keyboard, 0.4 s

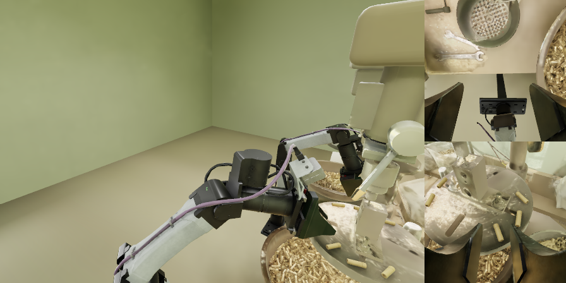R 245 311 330, 99 10 -11, -11 4 -99, 35. L 585 479 697, 38 88 -29, -58 -2 -81, 87. Camera 799, 0 36 93, 100 0 0

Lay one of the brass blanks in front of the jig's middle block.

R> d3 f9 w3 q1 j1 x1
